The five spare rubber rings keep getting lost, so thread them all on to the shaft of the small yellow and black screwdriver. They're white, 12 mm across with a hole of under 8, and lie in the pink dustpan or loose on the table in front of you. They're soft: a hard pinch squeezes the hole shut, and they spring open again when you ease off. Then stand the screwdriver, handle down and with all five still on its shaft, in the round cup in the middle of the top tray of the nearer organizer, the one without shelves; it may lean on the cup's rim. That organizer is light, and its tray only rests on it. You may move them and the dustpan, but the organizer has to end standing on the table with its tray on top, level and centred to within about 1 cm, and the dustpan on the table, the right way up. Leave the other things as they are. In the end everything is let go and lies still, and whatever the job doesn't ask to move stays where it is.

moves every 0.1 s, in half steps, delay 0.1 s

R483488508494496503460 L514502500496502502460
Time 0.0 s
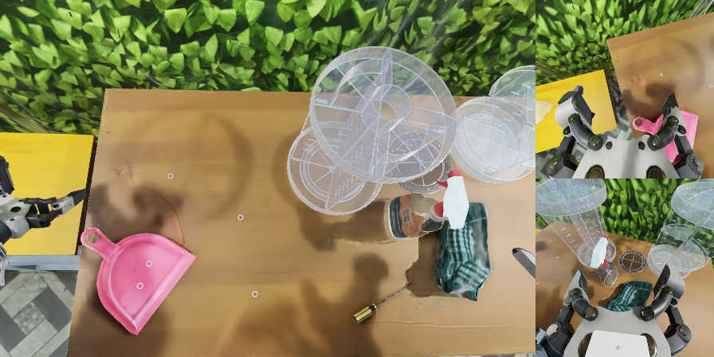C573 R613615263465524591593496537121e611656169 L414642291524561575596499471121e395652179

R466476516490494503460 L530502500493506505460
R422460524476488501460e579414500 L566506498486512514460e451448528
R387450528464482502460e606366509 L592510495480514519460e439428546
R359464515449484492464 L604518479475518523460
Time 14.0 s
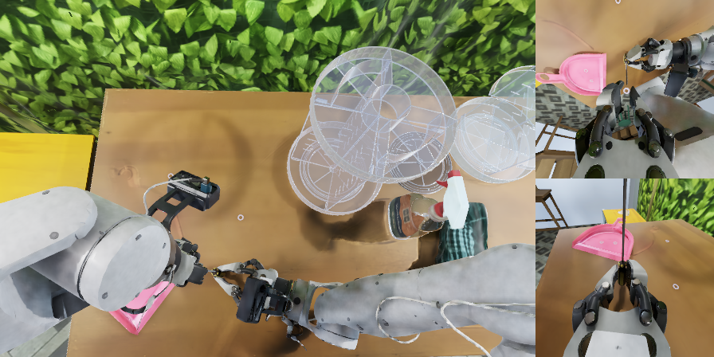C573 R488667246405511530529490595014e581587245 L479635251520597489588477459009e400558217

L503522496
L503522496
L503530496
L505536495
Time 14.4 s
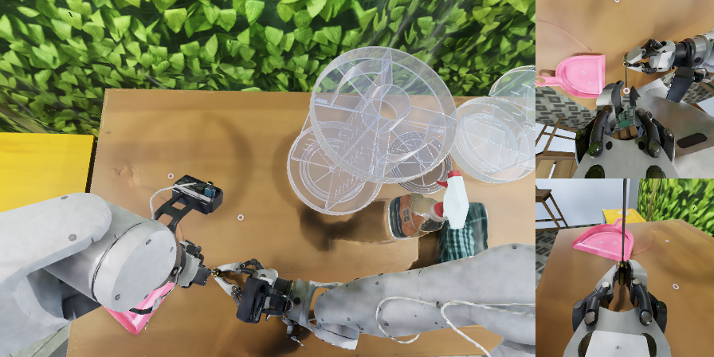C573 R488667246405511530529490595014e581587245 L480639251520597489588477459009e401559219

L507548495
L507556495
L507556493
L507554493
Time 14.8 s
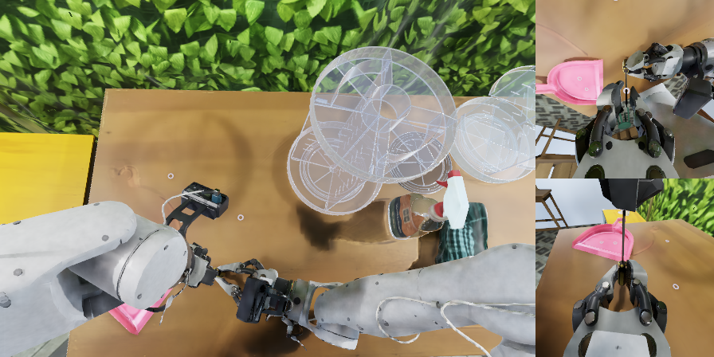C573 R488667246405511530529490595014e581587245 L481648251520597489588477459009e402562222

L505540495
L503528496e500522514
L502514500e497516508
L502504498
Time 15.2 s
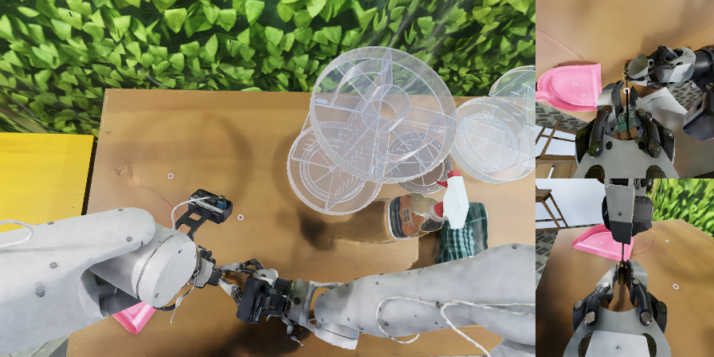C573 R488667246405511530529490595014e581587245 L482655250519597489588478459009e403566225

hold
hold
L500496500500500500512
L498490500500500500512
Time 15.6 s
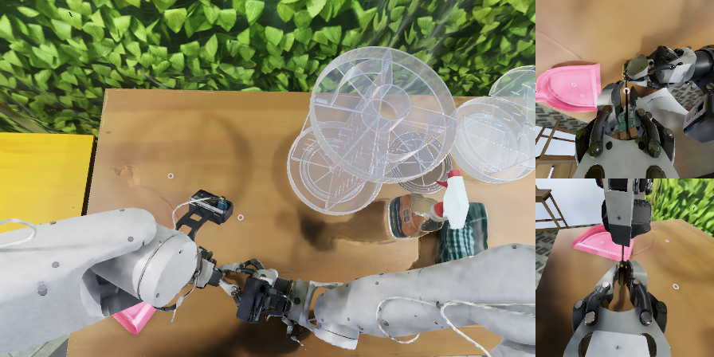C573 R488667246405511530529490595014e581587245 L483655250520597488588477459013e402566225

L492462503502500500508
L489436505
L485410510
L481396510
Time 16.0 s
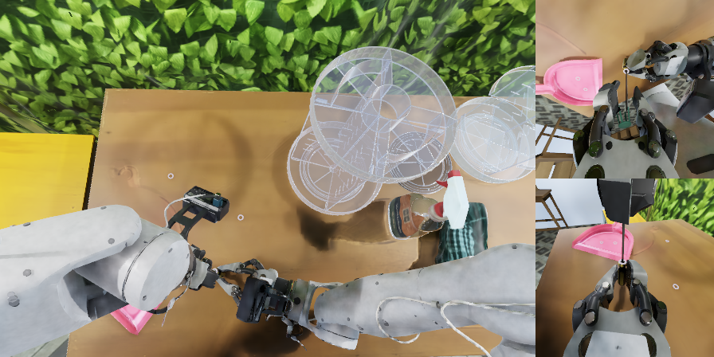C573 R488667246405511530529490595014e581587245 L480645250519597488588478459021e400563221

L460414515
L439442513e458502455
L417498510500498502500e447524458
L406538507500498504500
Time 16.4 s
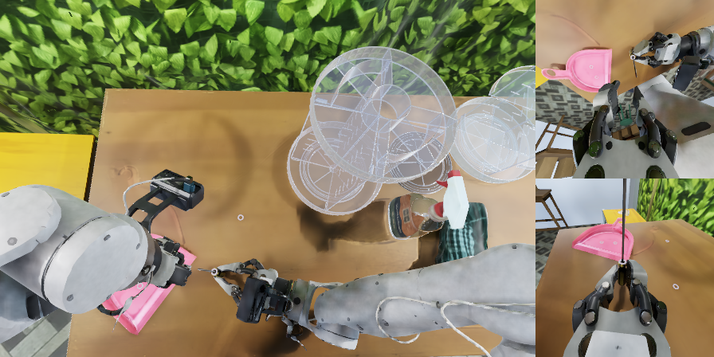C573 R488667246405511530529490595014e581587245 L471633252519598489588478458021e395561214

L413582500501498512500
L427602499504498516500
L441616495502500518500
L445620495500500518500
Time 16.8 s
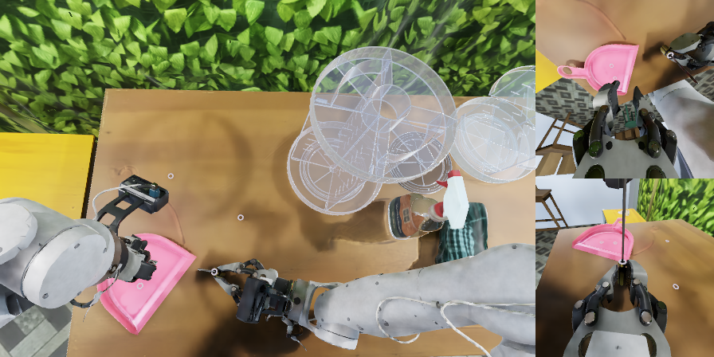C573 R488667246405511530529490595014e581587245 L453652254509599494590489458021e388568211

L461608493500500514500
L473594491499500510500
L487562494499500506500e498534520
L495540493e498530514
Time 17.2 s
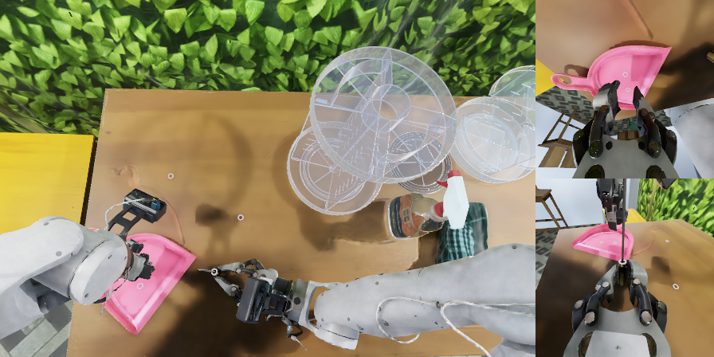C573 R488667246405511530529490595014e581587245 L447668254502600495591496458021e388572214

L502518498
L500506500
hold
hold
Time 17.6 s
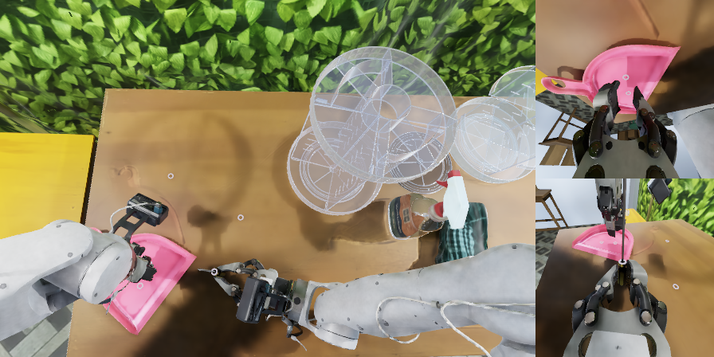C573 R488667246405511530529490595014e581587245 L447672253501600494591496458021e387575215

hold
L500506502
L500512502
L500526502
L498538500
L498538496
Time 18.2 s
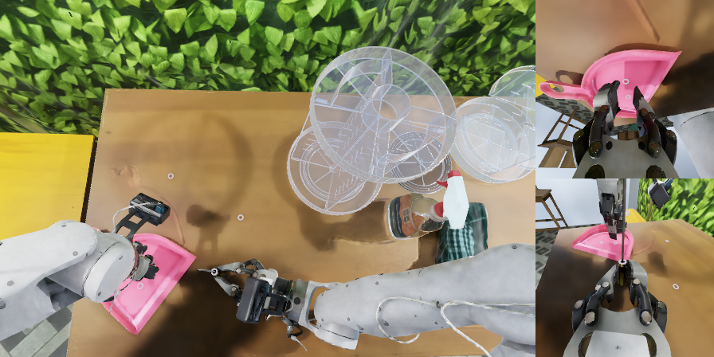C573 R488667246405511530529490595014e581587245 L447675254502600495591496458021e388576216

L498534496
L498522498
L498514498
L500506500500500500489
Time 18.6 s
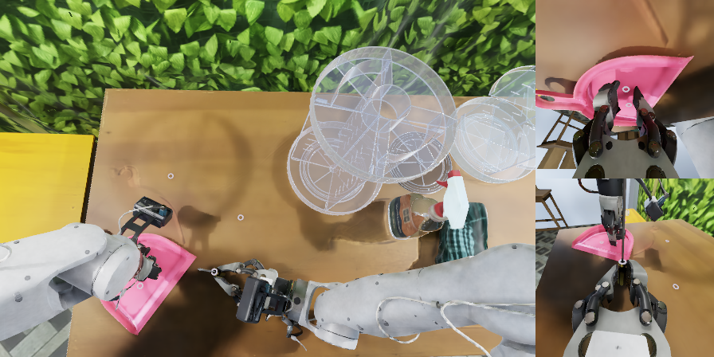C573 R488667246405511530529490595014e581587245 L447680253501600494591496458021e388578218

L498504500500500500489
L500504498498500500493
L500504496
L500502496
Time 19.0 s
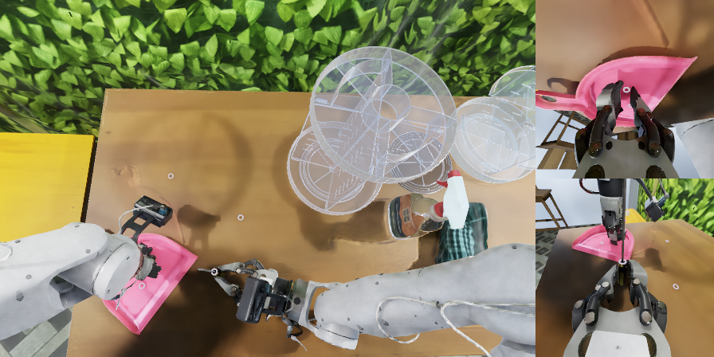C573 R488667246405511530529490595014e581587245 L447681254501600495591496458011e388578218

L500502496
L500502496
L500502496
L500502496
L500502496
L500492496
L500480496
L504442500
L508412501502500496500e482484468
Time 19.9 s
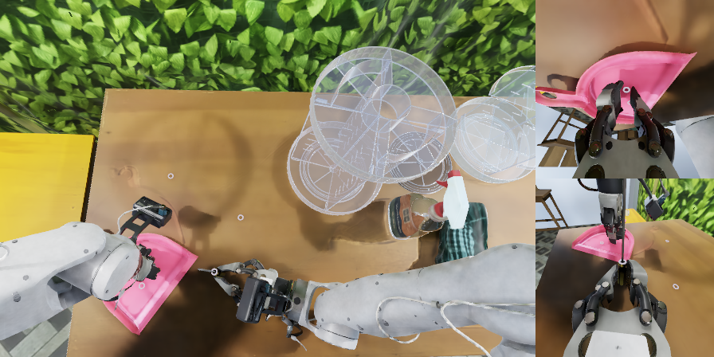C573 R488667246405511530529490595014e581587245 L447676252501600492591496458011e388577217

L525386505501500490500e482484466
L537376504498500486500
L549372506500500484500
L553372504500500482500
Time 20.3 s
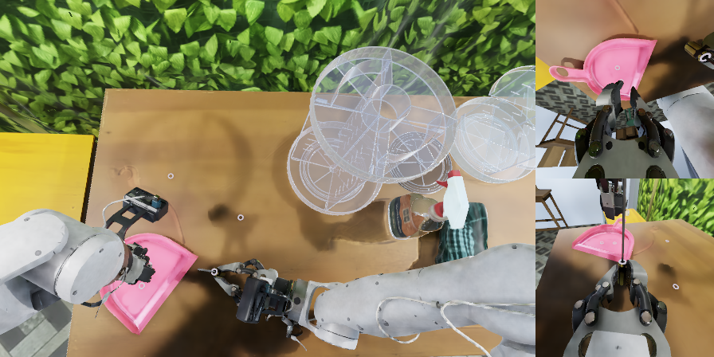C573 R488667246405511530529490595014e581587245 L452656252508599490590489459011e386573212

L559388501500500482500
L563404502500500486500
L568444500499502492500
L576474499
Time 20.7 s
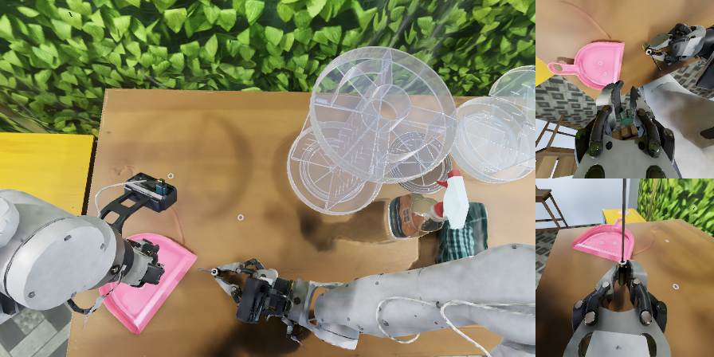C573 R488667246405511530529490595014e581587245 L465636251519598489589478459011e389568212

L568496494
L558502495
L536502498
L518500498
